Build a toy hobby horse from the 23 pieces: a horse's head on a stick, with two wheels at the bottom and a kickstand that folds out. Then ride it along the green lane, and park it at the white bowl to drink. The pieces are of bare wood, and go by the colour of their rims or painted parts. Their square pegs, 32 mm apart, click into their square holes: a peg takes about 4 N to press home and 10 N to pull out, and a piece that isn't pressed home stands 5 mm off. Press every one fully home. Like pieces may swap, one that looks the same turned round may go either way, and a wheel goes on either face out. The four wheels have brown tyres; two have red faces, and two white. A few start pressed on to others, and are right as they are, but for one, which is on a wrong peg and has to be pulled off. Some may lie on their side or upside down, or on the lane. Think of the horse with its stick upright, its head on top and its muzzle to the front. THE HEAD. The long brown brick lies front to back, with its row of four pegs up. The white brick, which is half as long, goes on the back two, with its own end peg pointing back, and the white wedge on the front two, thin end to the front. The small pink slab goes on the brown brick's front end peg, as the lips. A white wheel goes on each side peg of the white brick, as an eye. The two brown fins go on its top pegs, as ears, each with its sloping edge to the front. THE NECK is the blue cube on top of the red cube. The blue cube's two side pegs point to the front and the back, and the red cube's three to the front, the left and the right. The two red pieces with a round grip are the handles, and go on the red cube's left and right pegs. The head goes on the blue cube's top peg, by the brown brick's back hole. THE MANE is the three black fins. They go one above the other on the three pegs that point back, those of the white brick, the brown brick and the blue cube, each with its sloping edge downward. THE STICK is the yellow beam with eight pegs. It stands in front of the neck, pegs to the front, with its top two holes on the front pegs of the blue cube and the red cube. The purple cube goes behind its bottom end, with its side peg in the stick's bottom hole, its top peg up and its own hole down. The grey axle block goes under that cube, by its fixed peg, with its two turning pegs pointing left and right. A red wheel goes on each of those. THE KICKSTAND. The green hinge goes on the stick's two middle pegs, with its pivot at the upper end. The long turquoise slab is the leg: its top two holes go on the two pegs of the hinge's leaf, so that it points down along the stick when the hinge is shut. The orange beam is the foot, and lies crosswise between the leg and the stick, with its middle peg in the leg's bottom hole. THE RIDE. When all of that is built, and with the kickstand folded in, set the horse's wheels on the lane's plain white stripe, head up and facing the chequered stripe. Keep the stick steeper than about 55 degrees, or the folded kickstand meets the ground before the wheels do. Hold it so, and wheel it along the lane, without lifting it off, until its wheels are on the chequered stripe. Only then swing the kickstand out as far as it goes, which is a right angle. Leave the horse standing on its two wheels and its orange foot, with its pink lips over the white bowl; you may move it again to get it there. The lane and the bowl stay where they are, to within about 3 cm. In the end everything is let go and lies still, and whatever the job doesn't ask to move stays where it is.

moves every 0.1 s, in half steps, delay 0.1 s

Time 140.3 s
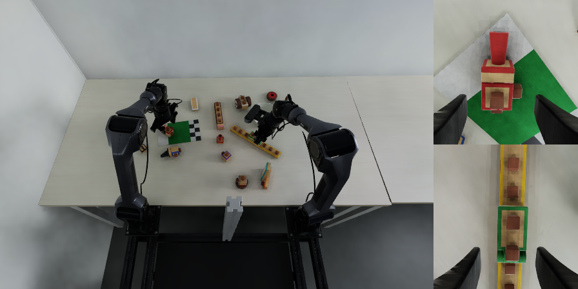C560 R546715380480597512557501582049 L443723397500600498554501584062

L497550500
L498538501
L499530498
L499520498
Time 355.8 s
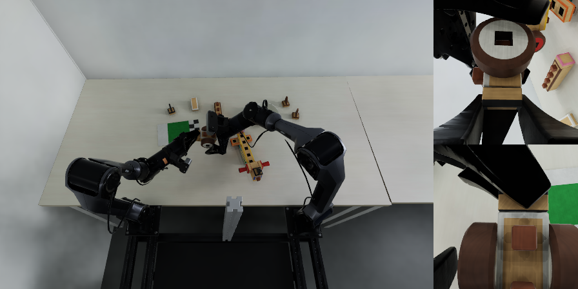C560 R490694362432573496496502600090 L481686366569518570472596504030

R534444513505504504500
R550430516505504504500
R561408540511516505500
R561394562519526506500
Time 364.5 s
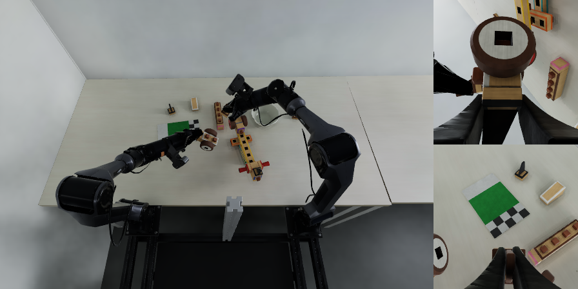C560 R506677386430567522541513590005 L484683365578533554453587515031

R425490357498456518495 L495544503486500508490
R442508394498468514496 L496536501490500507490
R455524434498478511495 L496526501493500505490
R472528468497490507495 L494514502
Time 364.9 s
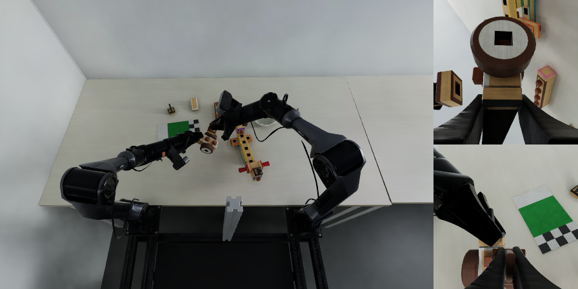C560 R493676365420560505518515597005 L483689365577538552451587509031

R482526486 L496510501
R491522494 L497506500
R498516497 L499506498
R499512496 L498504501
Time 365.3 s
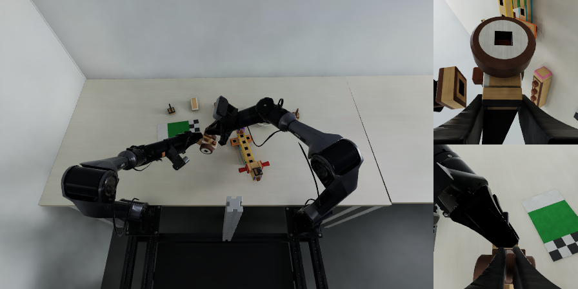C560 R491678364419559505517515597005 L483690365577538552451587508031

R499512496
R500512493
R500512493
R501508494
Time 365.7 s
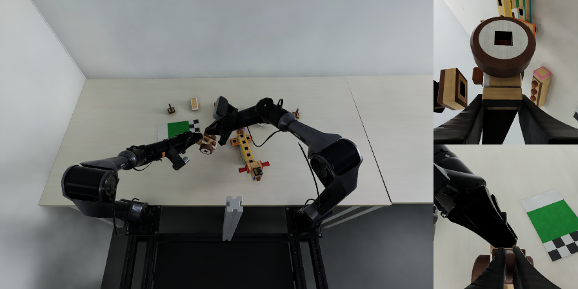C560 R491679364419559505517515597005 L483690365577538551451587509031

R500506497
hold
hold
hold
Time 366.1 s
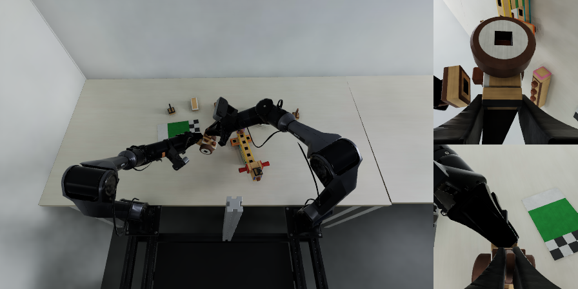C560 R491680364419559504517516597005 L483690365577539551450586509031

hold
R499504496498498497496
R498510494494498495495 L500498500
R497514495495500496495 L502496499
R494512499 L503494500
R494508499 L503492500502500499490
R496506501 L506488501
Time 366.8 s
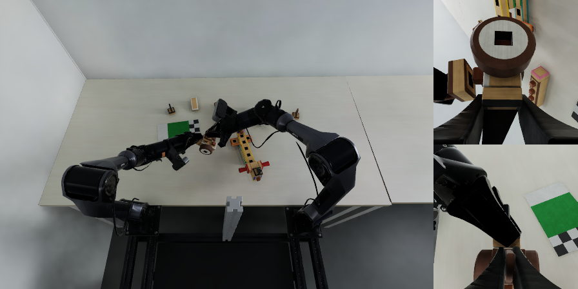C560 R491682363420561502517519597005 L482691365576540552450586508031

R498504501 L506486501502500496490
R500504503 L506486501
R500504500 L506484501
R500502497 L506484501504500495490
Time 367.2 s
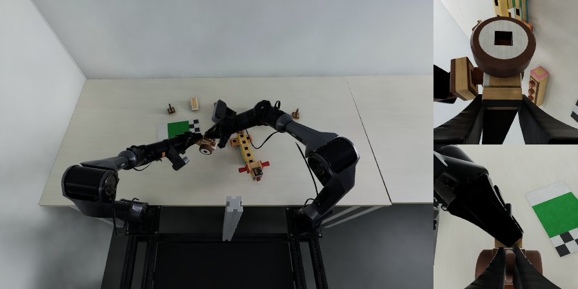C560 R490683362420560502517519597005 L482691365576540552449586508031

R503504493500500497496 L504482502504500495490
R506506488 L502482503504500495490
R506506484 L503480505504500495490
R507506483500498497495 L503478505504498492490
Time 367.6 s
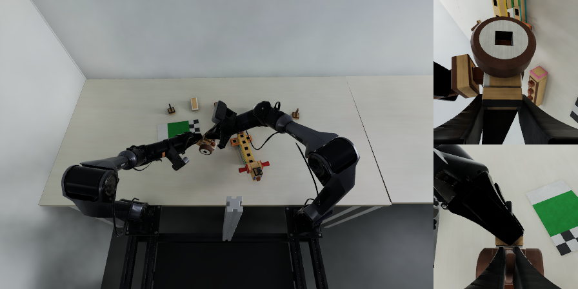C560 R491684362421561503517519597005 L482691365576540551449586509031

R507506485 L503478505504498492490
R505506487 L502478506503498493490
R505506487 L503480508503498493490
R505506487 L503480508503498493490
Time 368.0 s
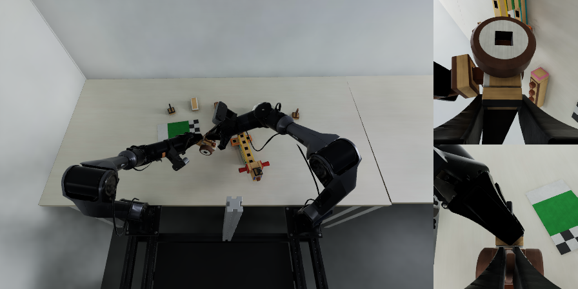C560 R491684361421561503518518597005 L483691364576540551449586509031

R505506489 L501478509503496493490
R504506488 L500480507503496493490
R505506489 L500482507504498495490
R503508490 L500486507
R503508490 L500490507
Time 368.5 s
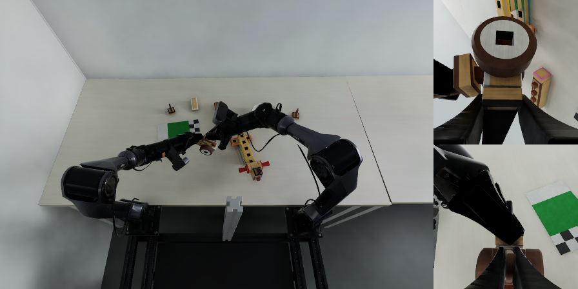C560 R491683361420560504518518597005 L483690364577539551450586510031

R501508492 L500490507
R501508492 L499490506
R501508492 L499492506
R501508492 L499494506
R501508492 L499494506
R501510492 L499494506
R501510492 L500496503
R500510490 L500498503
R500512490
R502514489502500499495 L501494502
R501514487508502501495 L503492498
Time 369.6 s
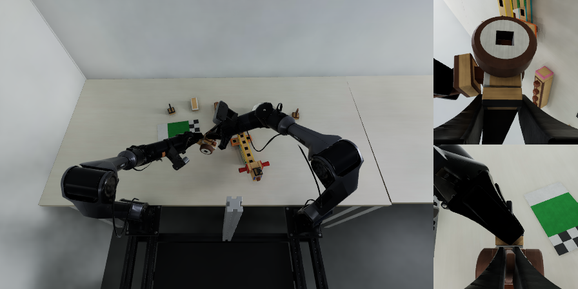C560 R491682362420560505518516597005 L483689365577538551451586511031

R500516490511504505495 L505494497500500497490
R497518492512504506495 L505496497
R497522495511504505495 L505494497
R495524496511504505495 L505494494500502497490
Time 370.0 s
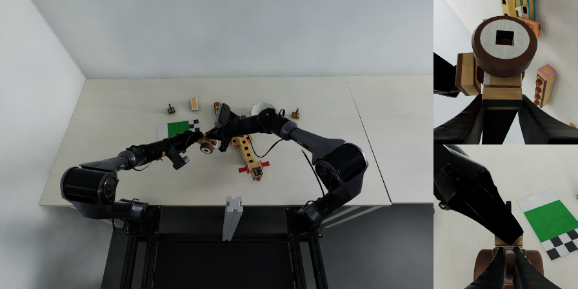C560 R491682362418555513521508597005 L483688365577537552451587510031

R494536495508506504495 L513484491503506493490
R494548495507506503495 L519472489505508489490
R498550497503502500495 L522464487506510488490
R502552496500500500495 L527456486507512485490
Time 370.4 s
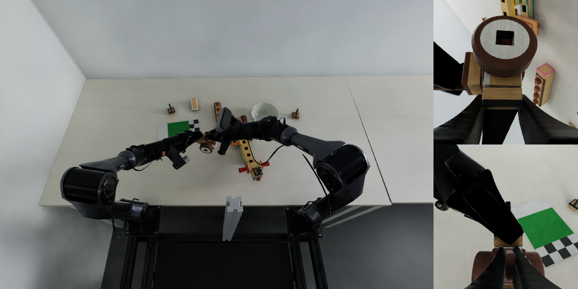C560 R491683362415550519523502597005 L483688366576537553451587510031

R501550492501498492495 L527456486508512484490
R499546488504498485495 L527456483507512483490
R499546491493500480495 L527456483504510482490
R497548492484502477496 L527458483504510482490
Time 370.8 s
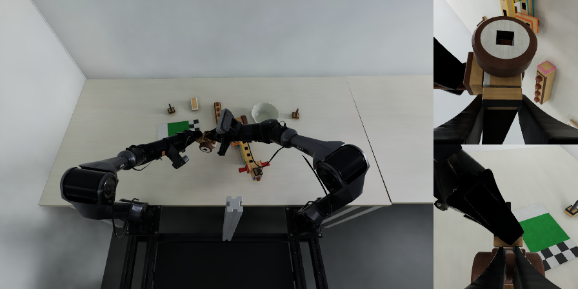C560 R490683362415548521524500597005 L483688366576537553450586512031

R503550493478502483496 L527458483504510482490
R505552494479502491496 L527458483506512484490
R503540493490500497495 L518478484503508490490
R500528493502498499495 L506502488499506498490
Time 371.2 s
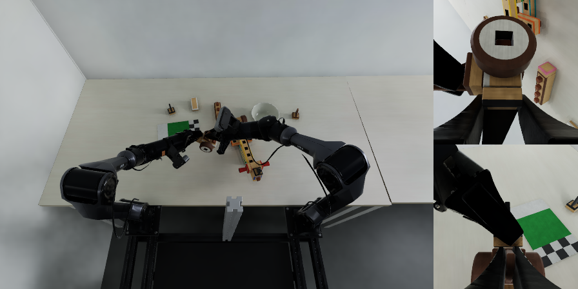C560 R490682362416551519524503597005 L483687366576536553452587510031

R500514497502500499495 L500516490496504505490
R503500500500500500496 L496528491493502507490
R504504499 L496528491493502507490
R502506499 L496526491495500506490
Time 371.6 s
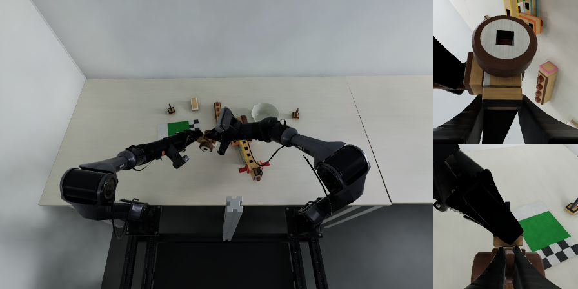C560 R491682362415549520524502597005 L483687366577536553452587511031

R502508499 L496526491493500507490
R500508500 L494528492493500507490
R500508500 L494528492493500507490
R500508500 L494528492493500507490
R500508500 L494526492493500507490
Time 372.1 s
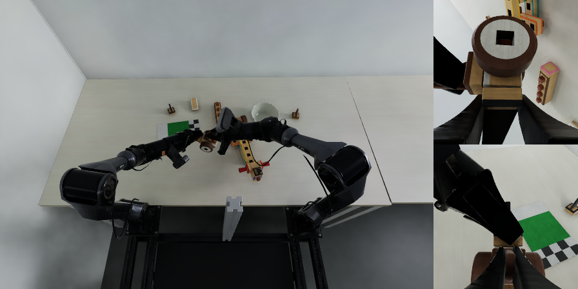C560 R491682362415549520524502597005 L483687366577536553452587511031

R500508500 L494526495495500506490
R500508500 L494524495495500506490
R501506502 L497520495496500505490
R500502503 L497518495496500505490
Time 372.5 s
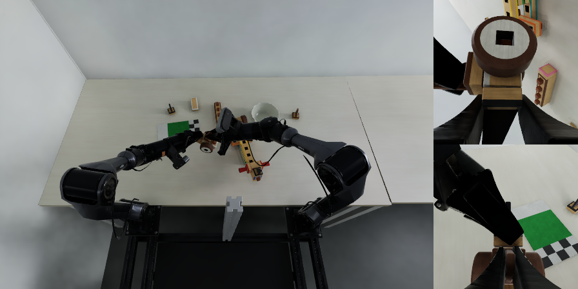C560 R491683361416550519523502597005 L483688365577537552452587510031

R501500504 L496514498
R501498504 L497510500
R502496506 L497508500
R502496506 L497508500
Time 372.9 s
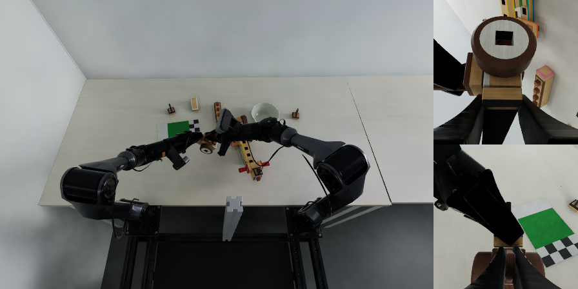C560 R491684361416551518523503597005 L483689365577538552451587509031

R501496504 L497506500
R500496503 L497506500
R500496503 L497504500
R500496503 L497504500
R500496503 L498504501
R501496502
R501496502
R501496502
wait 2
R501498502501500502520
R501498502501500502520
R500498503501502502512
R498492504 L505494497
R498492504 L507492495
